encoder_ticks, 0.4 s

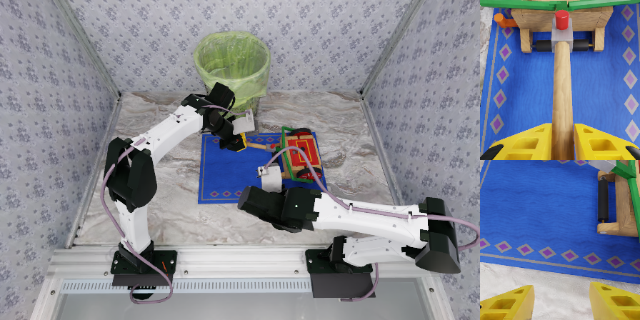R joints 72 73 55 -50 36 56, 175 -75 170, 66 11 -74, 15 -99 -1, 39. L joints -32 114 99 -52 28 49, 356 -9 160, 5 -58 -81, -100 -6 -1, 14. Camera -112 -2 853, 50 0 -87, 0 -100 -1
2869,2876,2671,1482,2461,2688,39,1683,3343,3178,1455,2370,2602,14

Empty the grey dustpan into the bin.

2869,2876,2671,1482,2461,2688,40,1655,3384,3204,1496,2377,2570,0
